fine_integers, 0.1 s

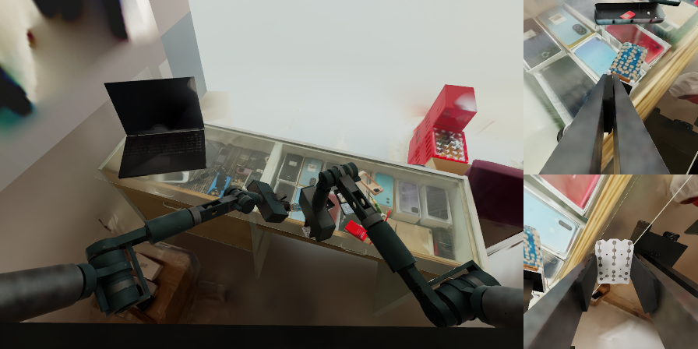R 502 -150 40, 1 0 -100, -95 -31 -1, 34. L 612 -71 23, 32 -62 -71, -89 -46 0, 0. Base. Camera 108 2 832, 63 2 -78, 1 -100 -1
50187,-15018,4045,-25367,18455,-57,3364,61187,-7060,2265,22139,-13497,9068,0,0,0,0

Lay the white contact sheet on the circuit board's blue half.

50149,-14930,5128,-25335,18465,-8,3162,61025,-6889,2005,22310,-13540,8791,0,0,0,0
